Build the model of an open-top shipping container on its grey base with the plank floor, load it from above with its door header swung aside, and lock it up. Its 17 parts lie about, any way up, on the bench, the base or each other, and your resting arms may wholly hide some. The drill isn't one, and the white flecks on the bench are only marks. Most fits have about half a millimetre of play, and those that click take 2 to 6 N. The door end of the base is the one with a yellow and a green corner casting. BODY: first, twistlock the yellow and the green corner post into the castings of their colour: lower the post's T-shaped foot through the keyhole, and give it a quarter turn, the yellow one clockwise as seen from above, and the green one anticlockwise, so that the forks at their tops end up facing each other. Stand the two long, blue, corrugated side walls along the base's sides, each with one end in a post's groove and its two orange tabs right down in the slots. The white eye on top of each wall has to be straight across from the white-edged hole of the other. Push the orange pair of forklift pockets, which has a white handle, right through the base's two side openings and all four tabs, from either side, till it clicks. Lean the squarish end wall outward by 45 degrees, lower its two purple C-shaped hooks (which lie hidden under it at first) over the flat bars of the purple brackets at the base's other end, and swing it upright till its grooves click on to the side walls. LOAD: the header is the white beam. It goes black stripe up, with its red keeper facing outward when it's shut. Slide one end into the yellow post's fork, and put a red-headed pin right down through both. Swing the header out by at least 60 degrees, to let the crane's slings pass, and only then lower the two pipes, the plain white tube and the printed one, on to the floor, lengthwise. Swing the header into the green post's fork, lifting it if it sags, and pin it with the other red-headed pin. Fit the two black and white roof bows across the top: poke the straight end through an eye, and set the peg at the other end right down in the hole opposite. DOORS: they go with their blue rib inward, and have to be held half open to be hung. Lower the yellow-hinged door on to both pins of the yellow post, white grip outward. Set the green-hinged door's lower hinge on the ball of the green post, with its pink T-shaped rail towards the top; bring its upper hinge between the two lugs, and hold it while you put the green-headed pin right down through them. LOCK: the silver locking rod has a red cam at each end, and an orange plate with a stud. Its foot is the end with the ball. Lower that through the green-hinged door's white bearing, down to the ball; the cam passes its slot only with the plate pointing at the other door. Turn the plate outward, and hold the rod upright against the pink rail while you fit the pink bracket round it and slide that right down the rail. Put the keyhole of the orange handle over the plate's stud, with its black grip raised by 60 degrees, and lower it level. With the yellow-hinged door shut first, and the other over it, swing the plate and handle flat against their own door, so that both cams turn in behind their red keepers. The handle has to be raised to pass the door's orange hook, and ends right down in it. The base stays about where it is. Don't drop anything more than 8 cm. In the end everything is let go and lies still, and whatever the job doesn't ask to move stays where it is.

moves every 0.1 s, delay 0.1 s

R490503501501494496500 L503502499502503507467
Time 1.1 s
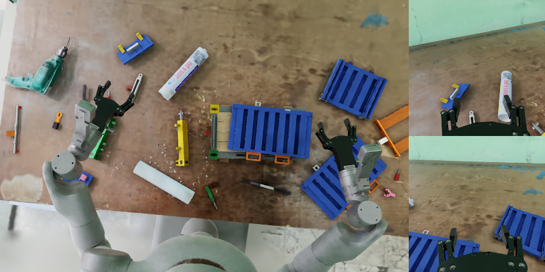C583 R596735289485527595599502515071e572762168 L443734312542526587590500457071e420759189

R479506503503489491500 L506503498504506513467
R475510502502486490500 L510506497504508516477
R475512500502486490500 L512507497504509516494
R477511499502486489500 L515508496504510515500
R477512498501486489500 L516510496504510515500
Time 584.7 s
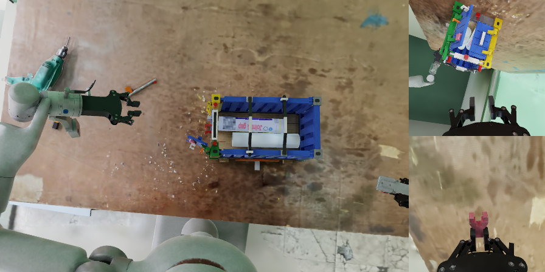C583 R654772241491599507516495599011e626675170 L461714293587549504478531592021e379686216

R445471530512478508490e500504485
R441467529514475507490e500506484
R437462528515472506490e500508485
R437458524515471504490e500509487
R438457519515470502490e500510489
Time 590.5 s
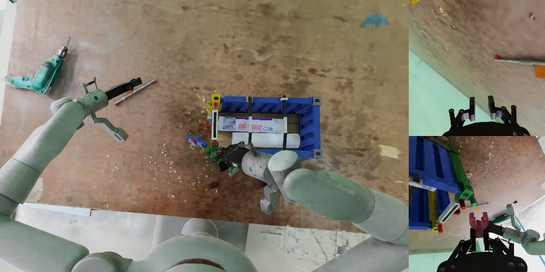C583 R512713264454586522426476438012e612678219 L449762327551565556425566492021e382692224

L497517511491484500500
L499516510490485500500
L498514510490485500500
L498512509490485500500
L497511508490485500500
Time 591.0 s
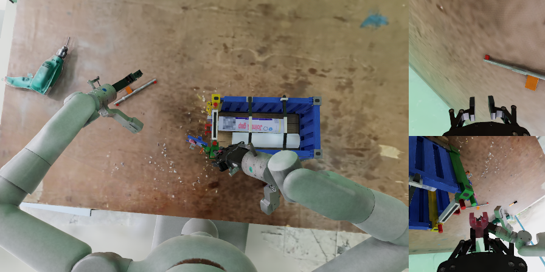C583 R512713264454586522426476438012e612678219 L447768332537574557432563463021e386693230

L497509507491484500500e509507512
L497508506491484500500e508508511
L498508503490485500500
L498506503491485500500
L498505503491484500500
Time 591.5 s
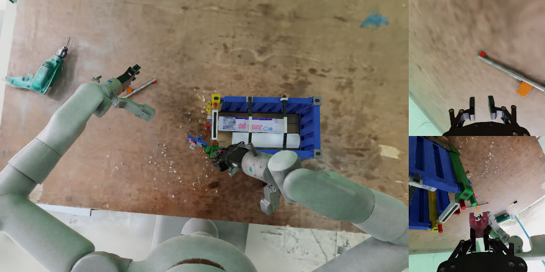C583 R512713264454586522426476438012e612678219 L444772334521583551447554435021e390695236

L497503501491484500500
L498501501492484500500
L498500500492484500500
L499500498491484500500
L499498498492484499500
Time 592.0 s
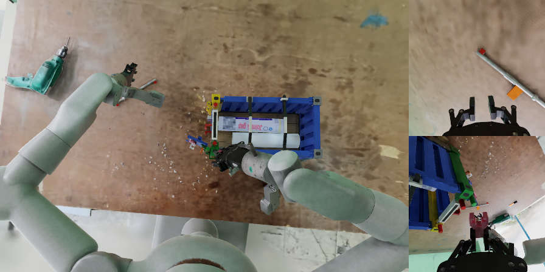C583 R512713264454586522426476438012e612678219 L442774333507591541470541414021e395695242

L499498498492484499500
L499498496492484499500
L501497495492484499500e511503509
L501497494492483499500e511503509
L501500494492483498500
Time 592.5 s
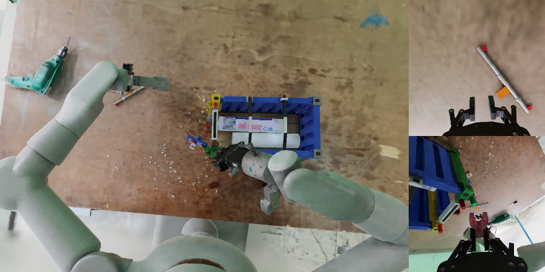C583 R512713264454586522426476438012e612678219 L441772331498596528498528404021e401695247

L501500493492484498500
L501499493493484498500
L503498493493483498500
L502499492492483497500
L502499493493485497500e509491507
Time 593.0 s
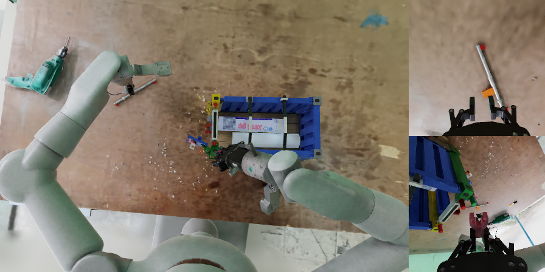C583 R512713264454586522426476438012e612678219 L441773326495599513529513405021e405694251

L501500494494485497500e508490506
L498499497496490500500
L498501496496490499500
L500502494495488498500
L500503495495489498500
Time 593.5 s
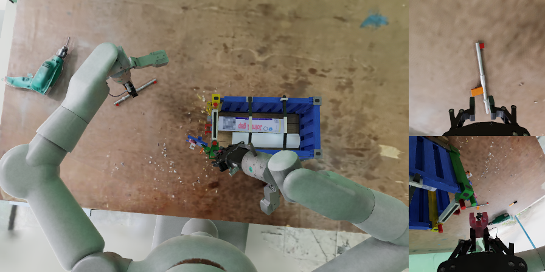C583 R512713264454586522426476438012e612678219 L441772324498600503550504413021e408692253

L501502497497495499500e504493503
L501502499e502493501
L498499501
hold
hold
